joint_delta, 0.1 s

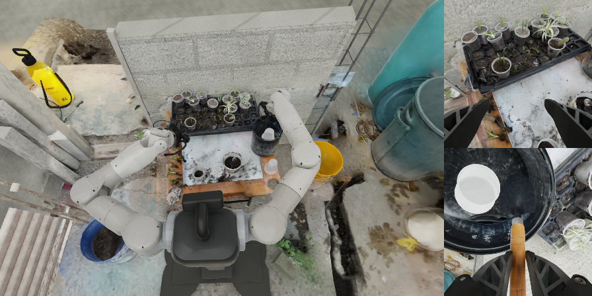R joints 13 -46 -23 -55 -14 -32 53, 627 -371 273, 40 -5 -92, 61 76 22, 17. L joints 6 -35 -10 -112 -121 45 47, 512 110 320, 60 -29 -74, -42 -91 1, 69. Camera -151 -49 1328, 49 -3 -87, -8 -100 -1

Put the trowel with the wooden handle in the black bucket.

R487504496490492514486485 L500500500500500500500501
